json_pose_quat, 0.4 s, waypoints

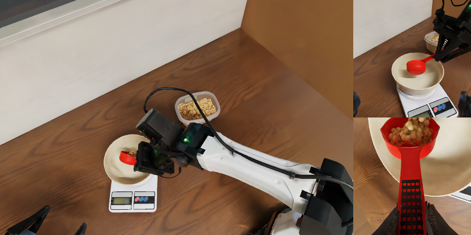R 353 -24 172, 26 53 -80, -48 -65 -59, 20. L 311 173 262, 55 -80 -24, -82 -57 0, 88. Camera 146 -7 792, 40 -27 -88, -55 -84 0
{"right": {"position": [0.353, -0.024, 0.172], "rotation": [0.309, -0.908, 0.279, -0.050], "gripper": 0.020}, "left": {"position": [0.311, 0.173, 0.262], "rotation": [0.287, 0.697, -0.365, 0.546], "gripper": 0.088}}

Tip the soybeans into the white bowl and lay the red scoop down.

{"right": {"position": [0.363, -0.029, 0.176], "rotation": [0.389, -0.846, 0.346, 0.117], "gripper": 0.000}}
